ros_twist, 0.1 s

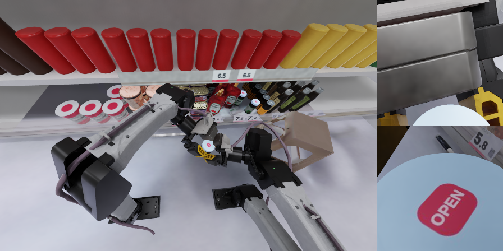R 193 -85 150, 34 87 -36, 93 -37 -1, 44. L 195 -91 202, -56 -71 -43, -79 61 1, 71. Camera 77 11 572, 48 -8 -87, -9 -100 4

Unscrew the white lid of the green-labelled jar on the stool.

right_twist: {linear: {x: 0.003, y: -0.003, z: -0.003}, angular: {x: 0.00, y: 0.00, z: 0.00}}
right_gripper: {position: 0.033}
left_twist: {linear: {x: 0.000, y: 0.000, z: 0.000}, angular: {x: 0.00, y: 0.00, z: 0.00}}
left_gripper: {position: 0.034}
